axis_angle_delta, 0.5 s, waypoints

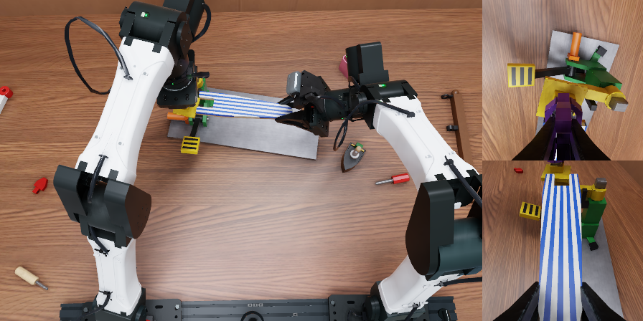R 386 -62 165, 14 85 -51, 99 -14 3, 30. L 405 133 205, 11 0 -99, 99 2 11, 9. Camera 27 32 912, 33 -1 -95, -2 -100 0

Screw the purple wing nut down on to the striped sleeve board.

right position: -1.0 0.9 0.6; rotation: -0.11 0.71 -0.69 1.0; gripper: 0.0
left position: -0.3 -0.7 -0.1; rotation: -0.80 0.18 -0.57 2.1; gripper: 0.0
